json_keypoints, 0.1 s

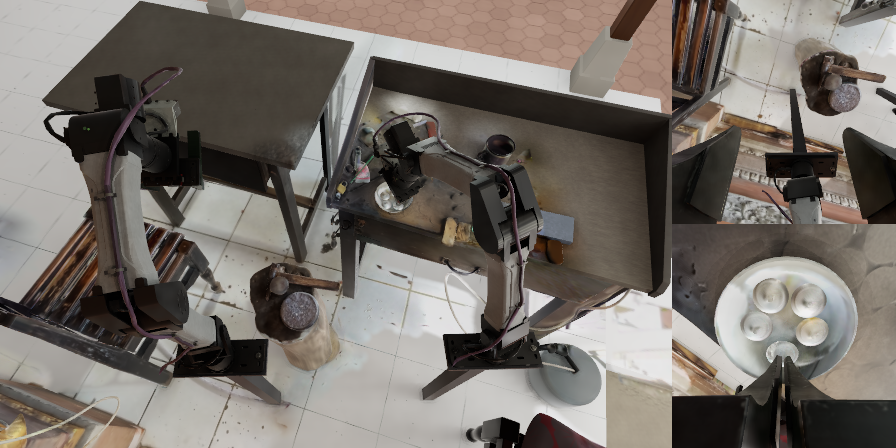R 394 -132 33, 30 16 -94, 49 -87 1, 2. L 273 347 302, 48 -2 -88, -1 -100 1, 87. Camera -190 30 929, 50 1 -87, -2 -100 -2
{"right": {"points": [358.1, -150.5, 146.3, 388.2, -122.2, 33.2, 399.1, -141.7, 33.4]}, "left": {"points": [216.2, 349.1, 407.9, 272.5, 293.5, 303.0, 274.1, 400.5, 301.7]}}

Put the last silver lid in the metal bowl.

{"right": {"points": [360.2, -149.1, 137.0, 389.4, -122.4, 23.2, 399.1, -139.9, 23.4]}, "left": {"points": [216.0, 349.1, 408.0, 272.3, 293.5, 303.1, 273.9, 400.4, 301.9]}}
